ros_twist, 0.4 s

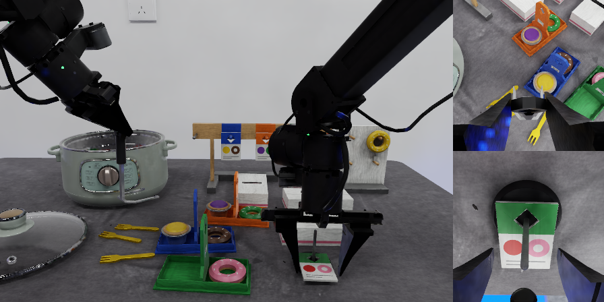R 215 -138 21, -14 1 -99, -3 -100 -1, 59. L 288 166 212, 46 -48 -75, -73 -69 0, 30. Camera -224 -15 309, 97 3 -25, 3 -100 0

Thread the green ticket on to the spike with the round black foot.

right_twist: {linear: {x: 0.007, y: -0.007, z: 0.051}, angular: {x: -0.03, y: 0.01, z: 0.00}}
right_gripper: {position: 0.060}
left_twist: {linear: {x: 0.100, y: 0.051, z: 0.091}, angular: {x: -0.01, y: -0.02, z: 0.50}}
left_gripper: {position: 0.000}
